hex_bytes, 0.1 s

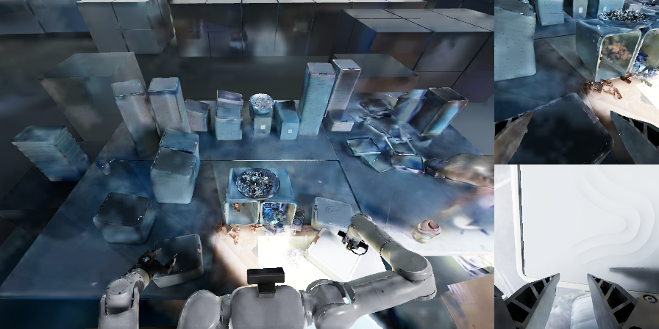R 546 1131 455, 9 100 2, -80 6 60, 27. L -364 944 347, 26 56 79, 95 0 -31, 83. Camera 1269, 0 72 69, 100 1 0

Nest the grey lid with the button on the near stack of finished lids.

82576D8147FC80A824A8F800800800800800800000
